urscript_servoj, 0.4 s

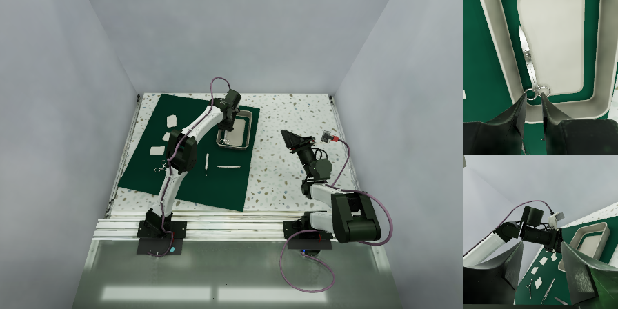R joints 5 72 13 80 -18 60, 328 -198 257, 87 37 33, 48 -45 -75, 54. L joints -31 139 129 -56 -9 -13, 471 45 71, 41 -6 -91, -27 -96 -6, 19. Camera -167 14 962, 49 0 -87, 1 -100 0
servoj([0.0801, 1.2581, 0.2210, 1.3999, -0.3171, 1.0478]) # right
rq_move(96) # right
servoj([-0.5436, 2.4332, 2.2560, -0.9836, -0.1492, -0.2286]) # left
rq_move(198) # left

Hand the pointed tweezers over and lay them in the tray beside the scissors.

rq_move(95) # right
servoj([-0.6241, 2.3010, 2.1971, -1.1783, -0.0679, 0.1002]) # left
rq_move(93) # left
